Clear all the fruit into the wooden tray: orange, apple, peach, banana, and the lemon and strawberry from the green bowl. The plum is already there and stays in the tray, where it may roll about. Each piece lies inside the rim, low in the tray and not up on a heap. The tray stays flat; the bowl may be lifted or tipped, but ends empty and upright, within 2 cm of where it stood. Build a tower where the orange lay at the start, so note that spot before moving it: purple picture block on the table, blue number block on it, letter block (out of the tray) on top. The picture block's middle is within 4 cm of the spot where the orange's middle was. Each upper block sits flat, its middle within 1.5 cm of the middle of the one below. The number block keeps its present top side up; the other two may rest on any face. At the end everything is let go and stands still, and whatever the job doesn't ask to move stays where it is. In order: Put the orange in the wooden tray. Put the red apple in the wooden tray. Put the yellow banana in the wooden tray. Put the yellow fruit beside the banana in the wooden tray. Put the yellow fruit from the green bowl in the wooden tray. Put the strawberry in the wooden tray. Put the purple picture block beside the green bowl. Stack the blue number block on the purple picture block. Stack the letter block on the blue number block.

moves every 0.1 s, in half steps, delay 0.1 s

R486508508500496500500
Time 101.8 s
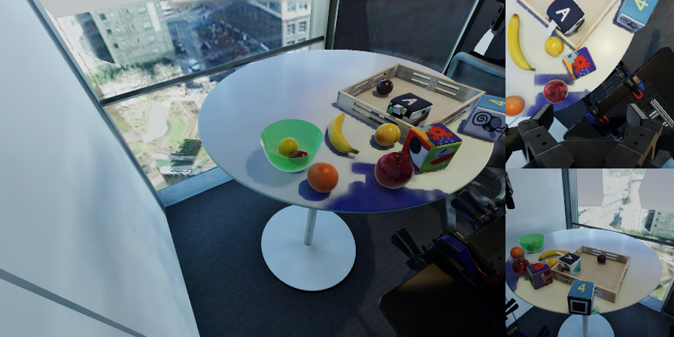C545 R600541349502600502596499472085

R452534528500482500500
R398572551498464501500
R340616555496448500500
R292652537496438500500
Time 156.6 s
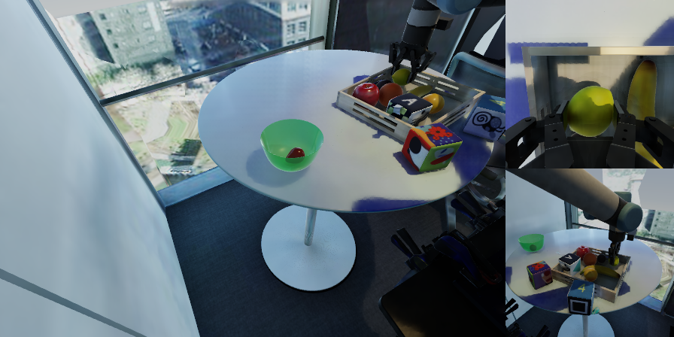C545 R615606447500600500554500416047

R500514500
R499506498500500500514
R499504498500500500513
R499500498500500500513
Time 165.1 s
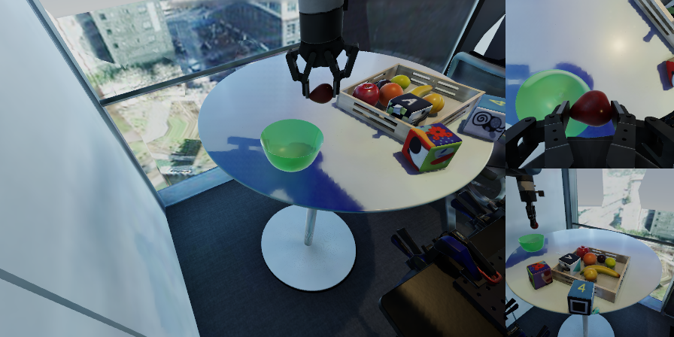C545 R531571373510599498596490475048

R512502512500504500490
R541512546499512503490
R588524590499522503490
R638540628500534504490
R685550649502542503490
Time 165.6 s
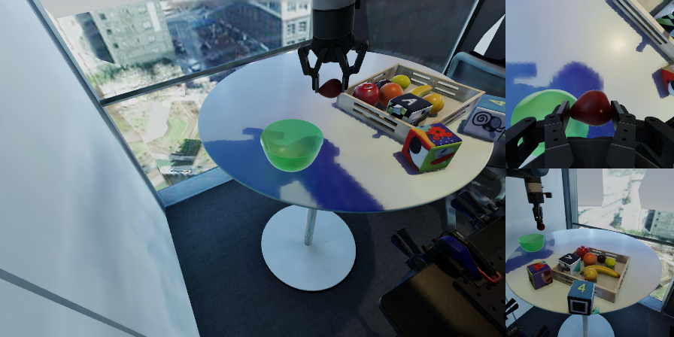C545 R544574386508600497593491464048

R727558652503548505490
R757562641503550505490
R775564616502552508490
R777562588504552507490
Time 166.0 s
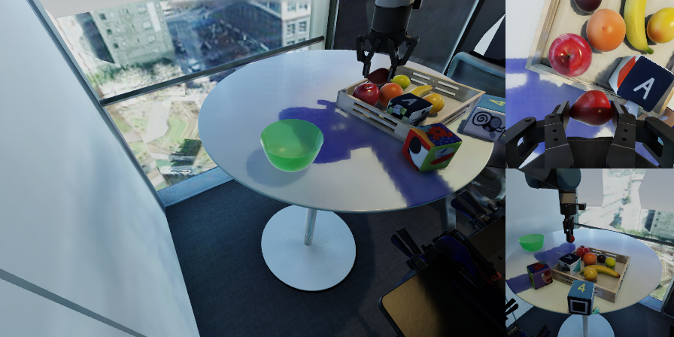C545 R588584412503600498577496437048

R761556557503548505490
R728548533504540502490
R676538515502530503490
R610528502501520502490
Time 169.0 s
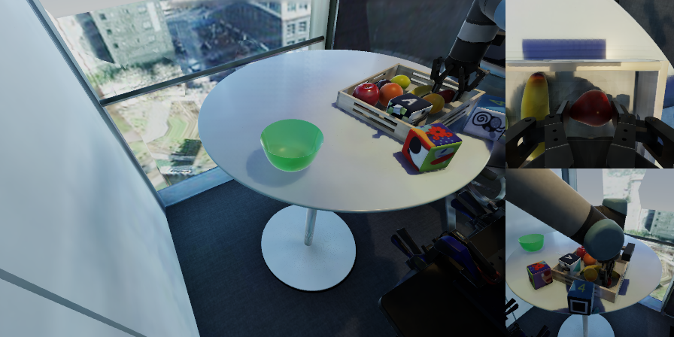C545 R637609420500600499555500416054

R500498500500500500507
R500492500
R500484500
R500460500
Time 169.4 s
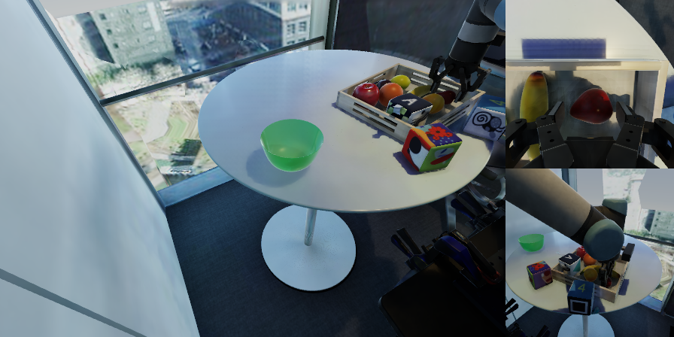C545 R637608420500600499555499416061

R500442500
R500426500502496499525
R499422498502494499525
R488426484503488501522
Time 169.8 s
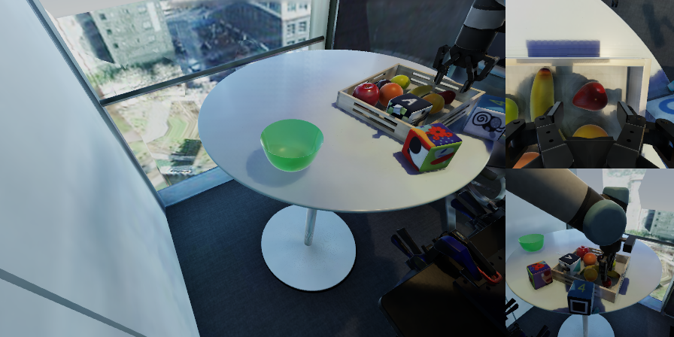C545 R637597419500600499556499417075

R477434469503484501510
R480460474502486499500
R489480490500494500500
R498494501
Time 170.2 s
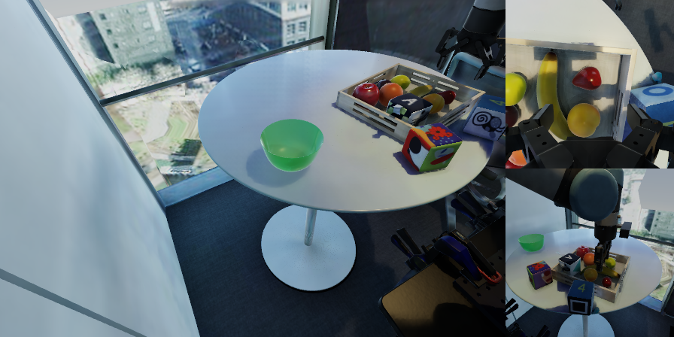C545 R634590415500600500562500422085

R498496501
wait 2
R491496493500496500500
R470492473500482500500
R440488442500462500500
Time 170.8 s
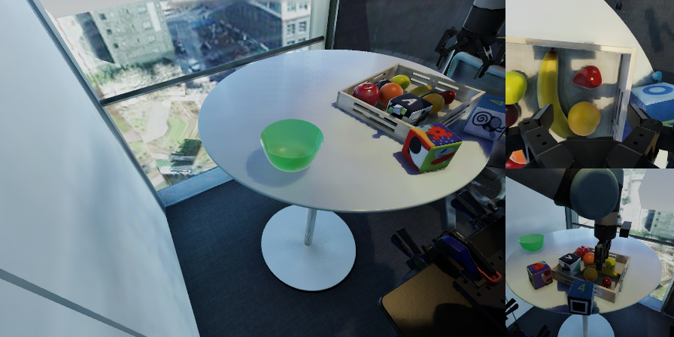C545 R632589414500600499564500423085

R413486412502444499500
R395488385502432499500
R391494367500424500500
R396500355500418500500
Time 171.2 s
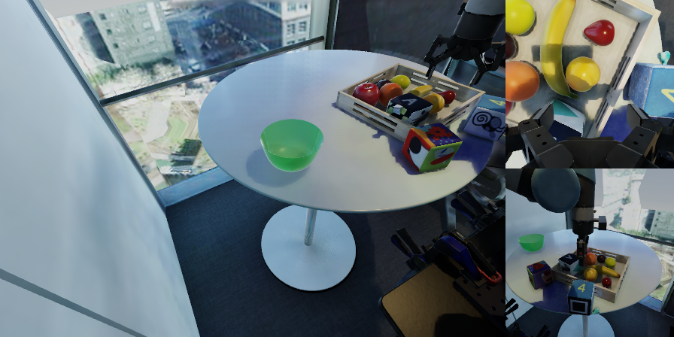C545 R615587395500600500589500454085

R407506353500418500500
R418510358500424500500
R434512376500434500500
R453514400500448500500
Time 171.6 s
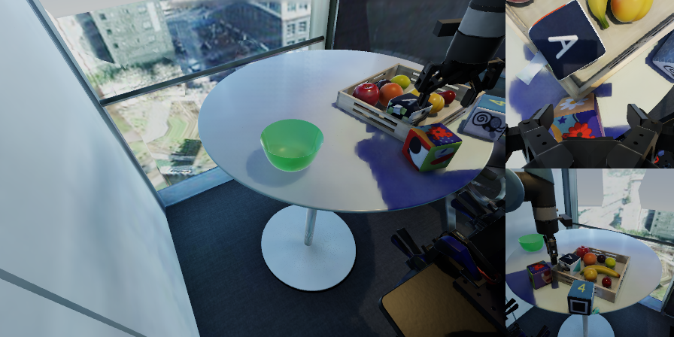C545 R600589370500600500600500501085

R472510437500468500500
R488504472500486500500
R498500492
hold
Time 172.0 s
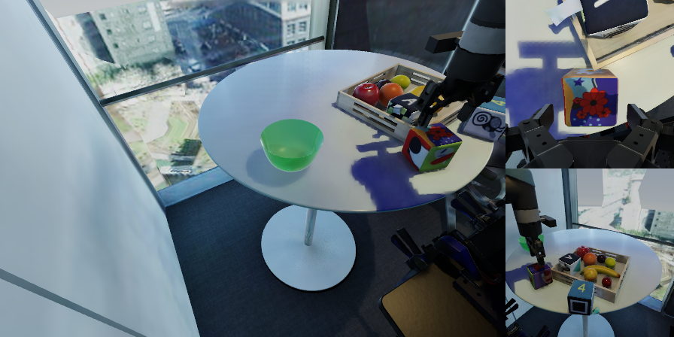C545 R596590362500600500599500515085

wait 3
R499512498
R499520498
R500528500
R500528500
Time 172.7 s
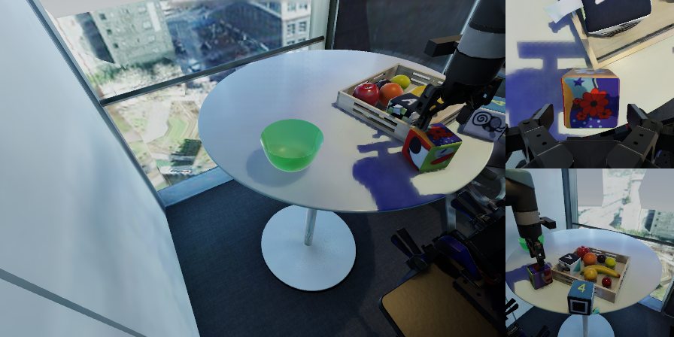C545 R596592362500600500599500515085

R500530500
R500530500
R500530500
R500530500
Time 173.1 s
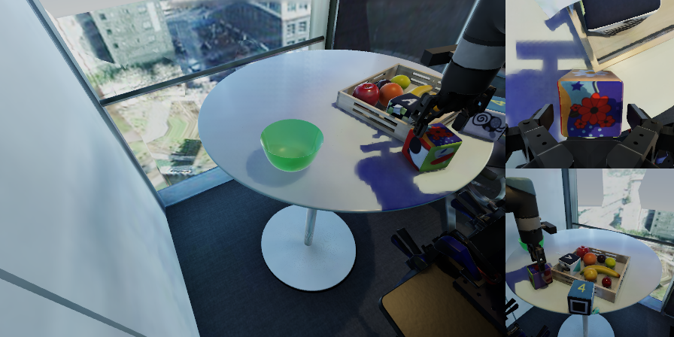C545 R596597362500600500599500515085

R499528498
R499528498
R500526500
R500522500
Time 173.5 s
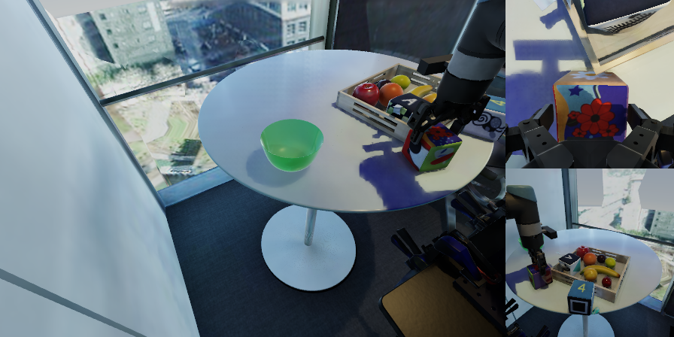C545 R596602362500600500599500515085

R500512500500500500460
R501504497500500500460
R500498500500500500460
R500498500500500500460
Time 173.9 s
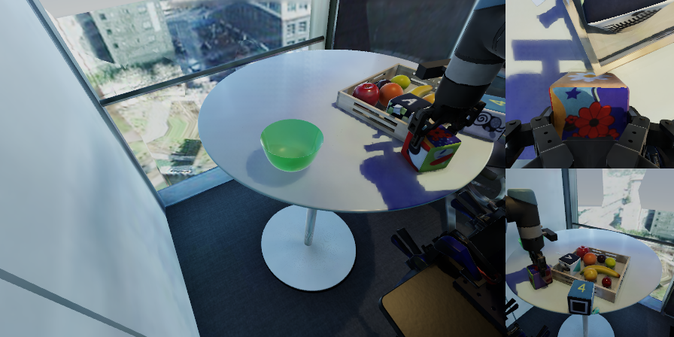C545 R596603362500600500599500515067

R500496500500500500460
R500494500500500500460
R500486500500500500460
R501480502
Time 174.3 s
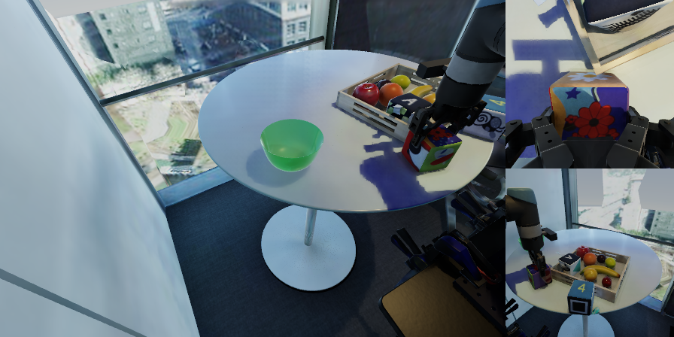C545 R596602362500600500599500515067

R498458501500498500490
R498444501500494500490
R485432497500486500490
R474434495500480500490
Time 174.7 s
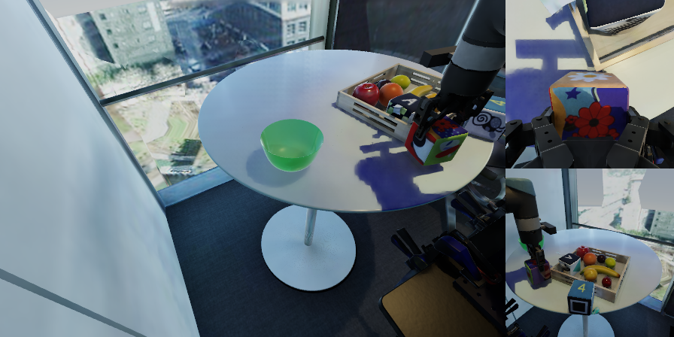C545 R596594361500600500598500519067

R458438488500478500490
R452444486500482500490
R466466490503490501490
R485484497
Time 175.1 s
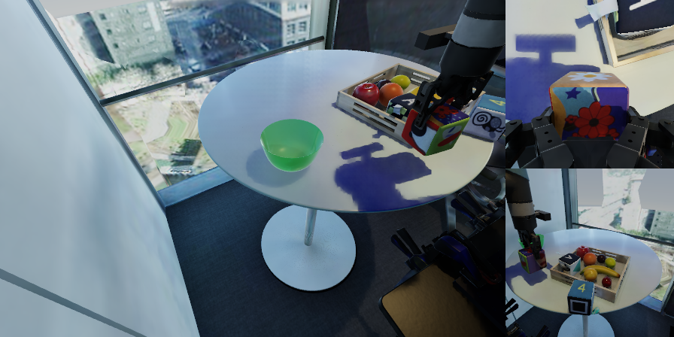C545 R588584359500600499595500530067

hold
hold
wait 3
R484500500500498500490
R447502496500494500490
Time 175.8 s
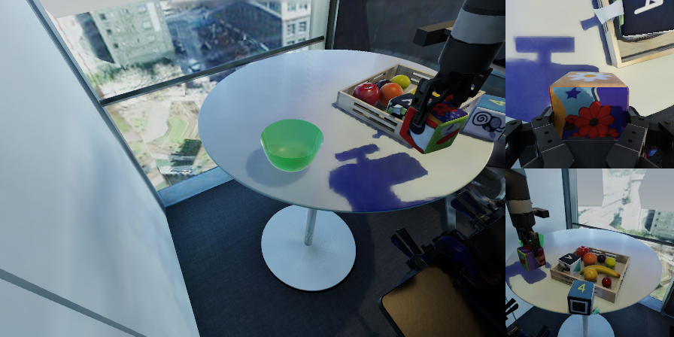C545 R588584359500600500595500530067

R393508489500486500490
R346514475500482500490
R314522456500478500490
R304526435499480498490
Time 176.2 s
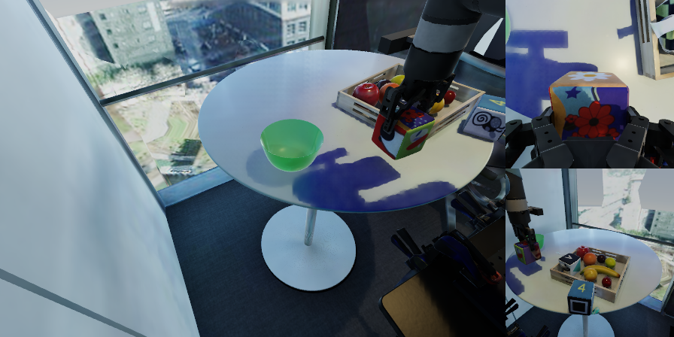C545 R564586355500600500592500540067

R316530420499480498490
R350526419500484500490
R403520441500488500490
R455510471
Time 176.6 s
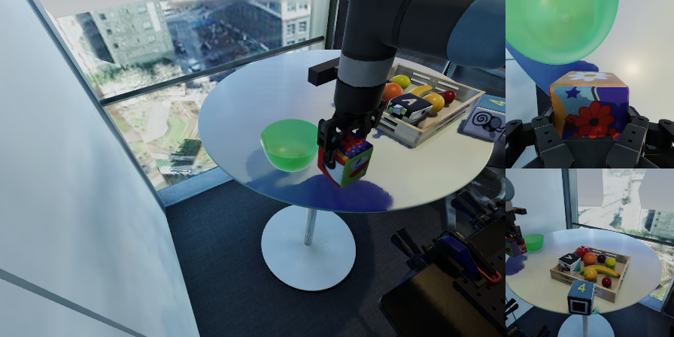C545 R535590341500600500587500550067

R489504493
R500502500
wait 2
R500512500
R500522500
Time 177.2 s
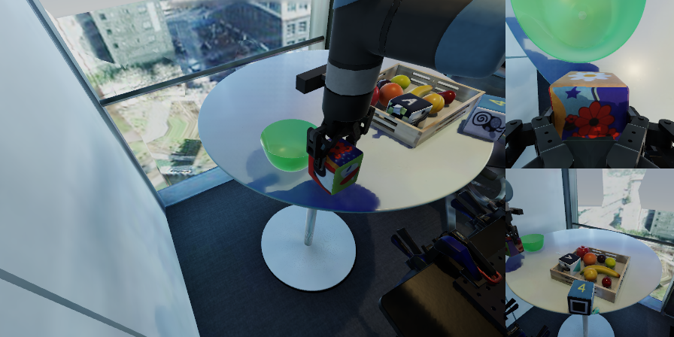C545 R534591341500600500587500550067

R500528500
R502528499
R502528499
R502530499
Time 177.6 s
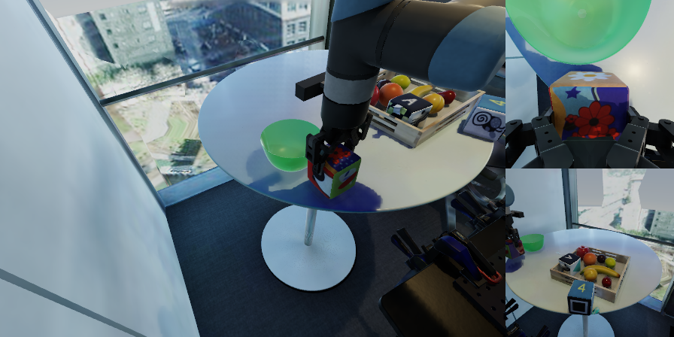C545 R534595341500600500587500550067

R502530499
R502530499
R502528499
R502526499
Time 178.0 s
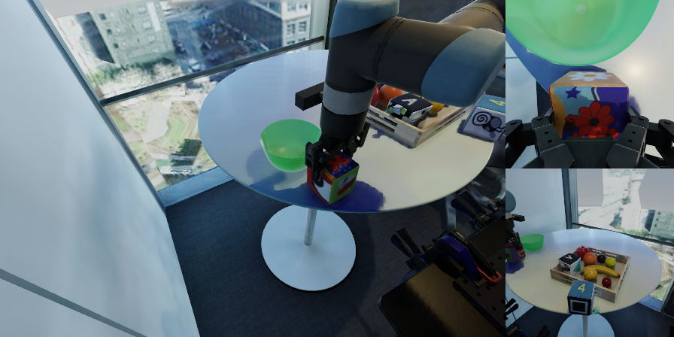C545 R533600341500600500587500550067

R502520499
R502514499
R502508499500500500518
R502506499500500500518
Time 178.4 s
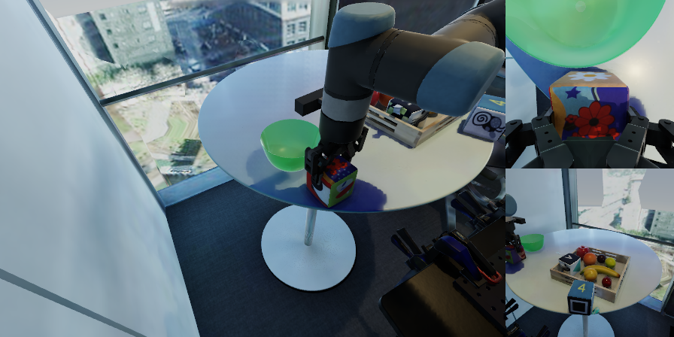C545 R533602341500600500587500550067

R502504499500500500518
R502502499500500500512
R502494499
R502486499
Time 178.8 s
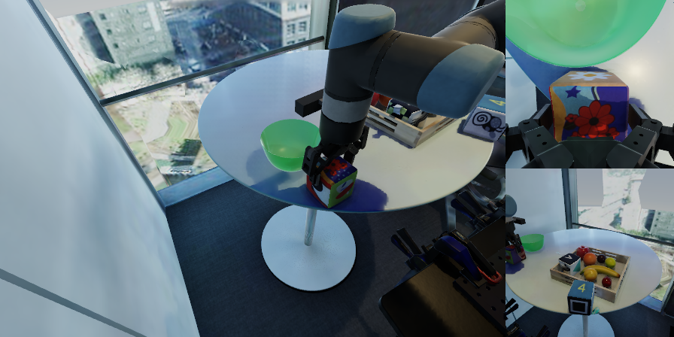C545 R534602341500600500587500550085

R500462500
R500444500
R498414501
R500398500
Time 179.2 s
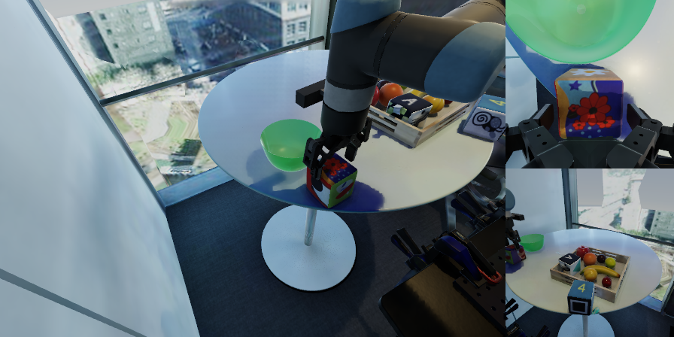C545 R534594340500600500587500550085

R499426503
R498466501
hold
hold
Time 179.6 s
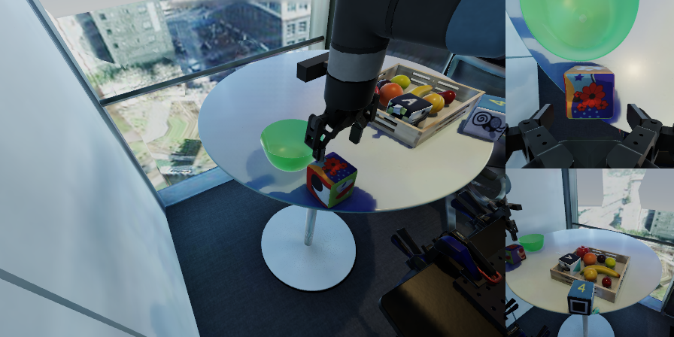C545 R534585341500600500587500550085

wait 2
R505498509500502500500
R523500531500510500500
R549502559500520500500
R578504589500532500500
R608506608500540500500
R637506621500548500500
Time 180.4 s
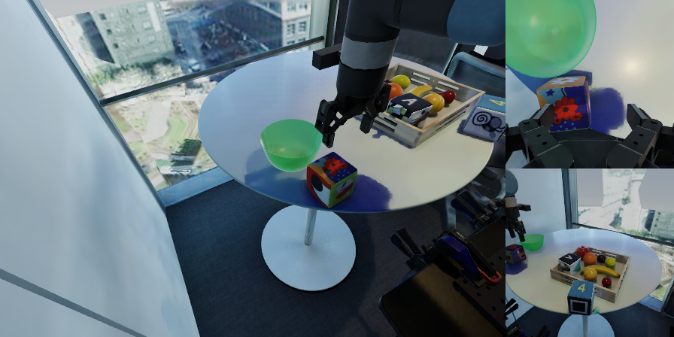C545 R546585355500600500594500535085

R662508625500554500500
R682508620500558500500
R701510609500562500500
R716510591500564500500
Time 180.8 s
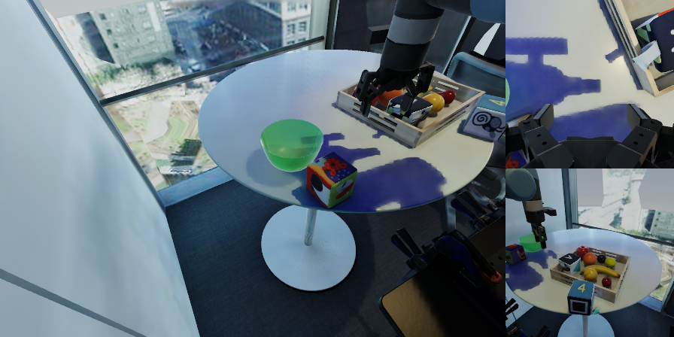C545 R577587377500600500600500500085

R721510572500564500500
R718510550500560500500
R707510529500556500500
R693510512500552500500
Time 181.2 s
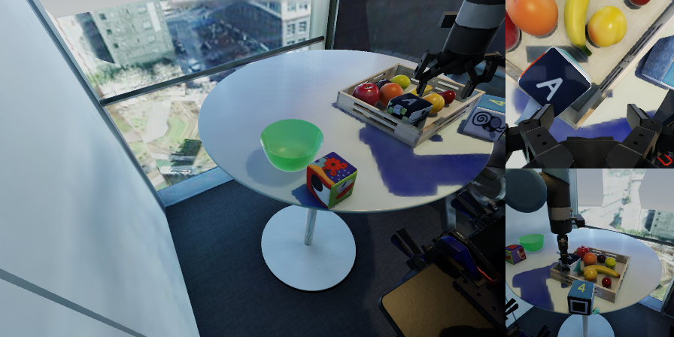C545 R617589388500600500593500462085

R668508498500548500500
R638506490500540500500
R601504487500530500500
R561504490500518500500
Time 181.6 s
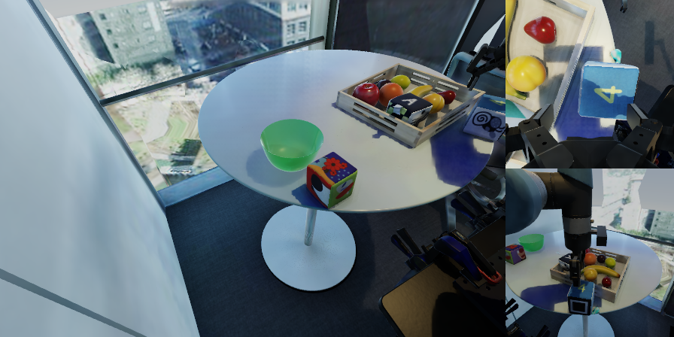C545 R644590387500600500580500440085

R526502494500508500500
R508502498
hold
hold
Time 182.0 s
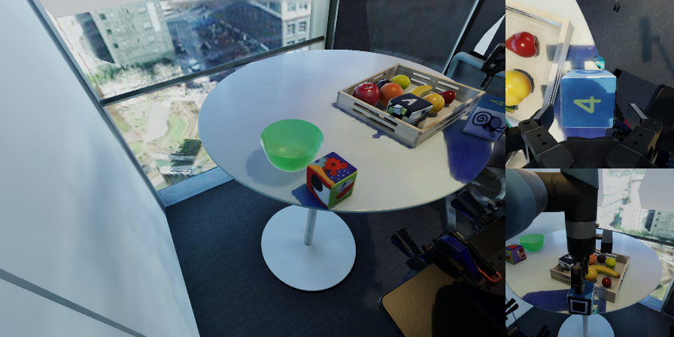C545 R647590386500600500578500437085

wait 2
R497510499500504500500
R493518500500506500500
R493526500500506500500
R494528501
R497530499
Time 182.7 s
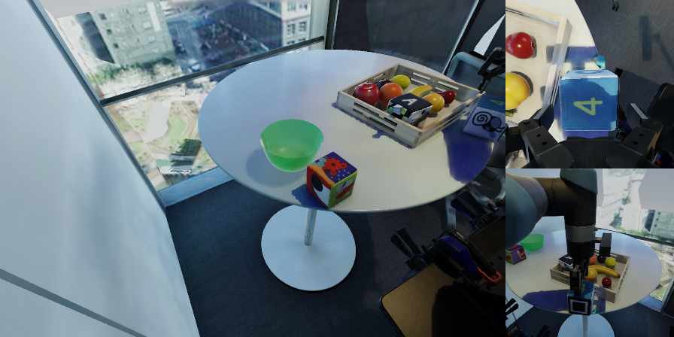C545 R646593386500600500575500434085

R497530499
R497530499
R497532499
R497532499
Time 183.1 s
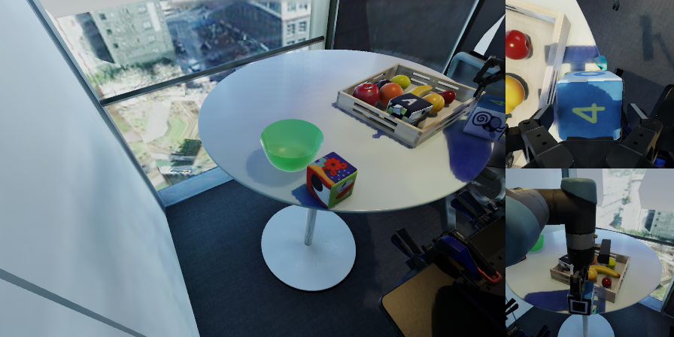C545 R646598387500600500575500434085

R497530499
R497526499
R499522498
R499512498498502501460
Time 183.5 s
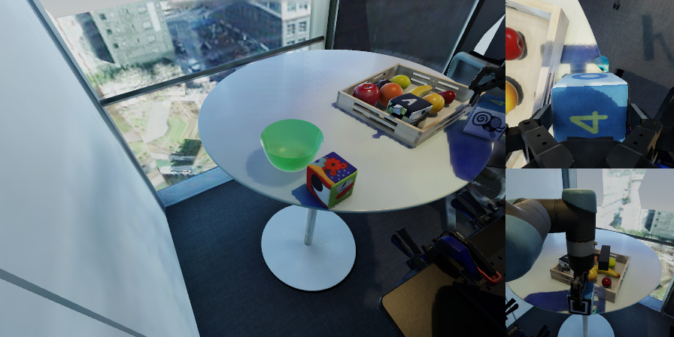C545 R646603386500600500575500434085

R497504499498502501460
R497500499500502500460
R497498499500500500460
R499496498500500500460
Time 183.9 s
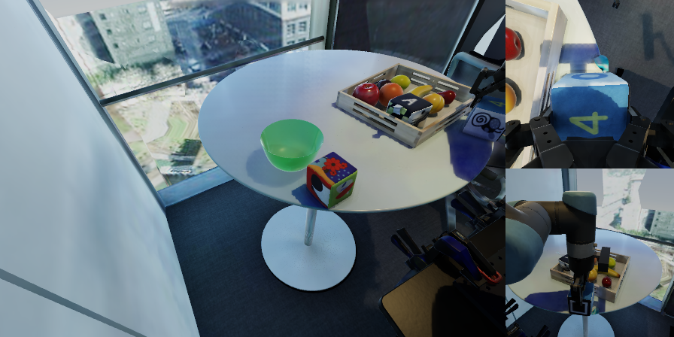C545 R646603386500600500575500434069

R498494501498500501460
R498486501
R498478501
R500458500
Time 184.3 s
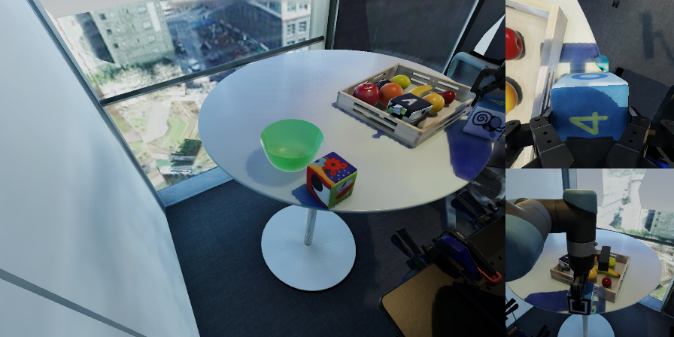C545 R646601386500600499575500434069

R499444503
R493424500502490499490
R486414496502480499490
R471412489502472499490
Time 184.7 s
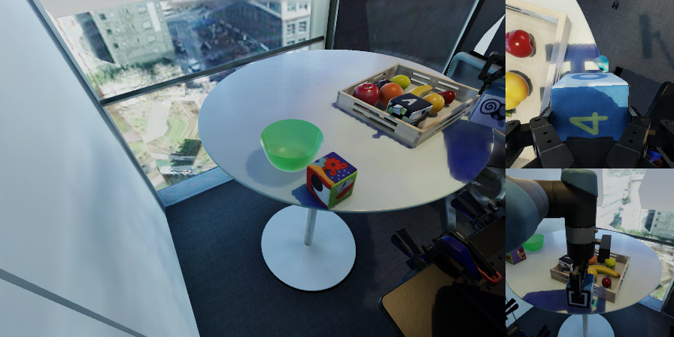C545 R645589386500600500578500438069

R459418485500472500490
R443430478500476500490
R437434477500478500490
R456460484500486500490
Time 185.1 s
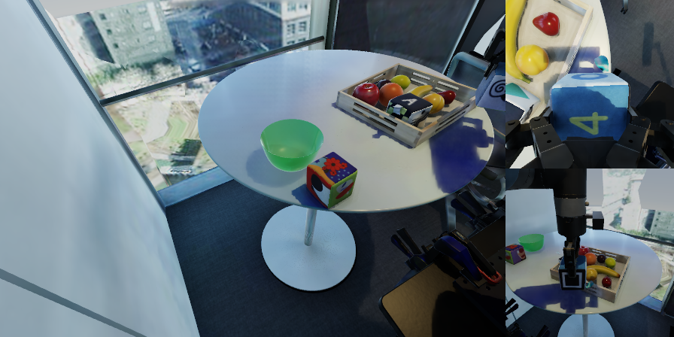C545 R636576382500600499587500450069

R481480495500492500490
hold
hold
hold
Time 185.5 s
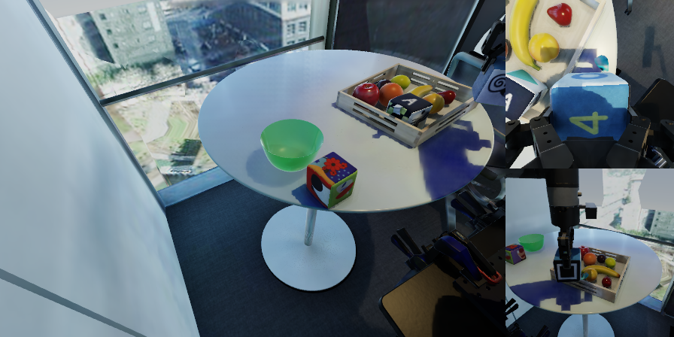C545 R634574381500600499589500453069

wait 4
R496500500500498500490
R482500501500488500490
R464500502500476500490
R445502505500460500490
R426502504500448500490
R410502502500438500490
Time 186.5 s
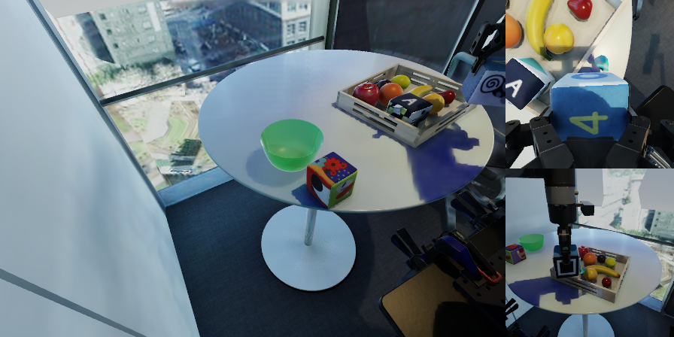C545 R625574382500600499596500474069

R397502498500428500490
R385502494500420500490
R374502486501412502490
R366502477501406502490
